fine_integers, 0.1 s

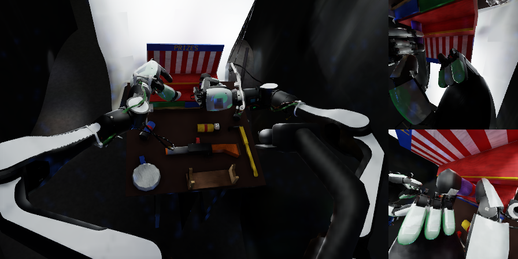R 580 -70 109, 55 16 -82, 29 -96 0, 49, tips 45 108 70, 47 36 75, 21 76 6, 35 73 -11, 48 72 -25. L 526 55 172, 23 -93 -28, 97 25 -2, 51, tips 30 -108 74, 31 -31 78, 20 -73 13, 36 -71 1, 49 -73 -16. Camera -34 159 800, 52 -20 -83, -16 -98 13
58036,-7031,10869,-28869,-4289,-9080,4851,4477,10794,6992,4716,3587,7525,2148,7600,559,3456,7350,-1056,4806,7246,-2499,52597,5510,17170,11967,15571,-9146,5073,3047,-10809,7442,3106,-3139,7780,1995,-7308,1336,3573,-7147,132,4885,-7278,-1586

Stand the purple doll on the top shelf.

58135,-6824,10881,-28837,-4325,-9062,5492,4478,10774,6989,4721,3676,7504,2148,7599,559,3456,7350,-1056,4808,7247,-2498,52619,5533,17171,11961,15574,-9137,5689,3052,-10761,7437,3108,-3171,7775,1995,-7308,1337,3573,-7147,132,4885,-7278,-1586
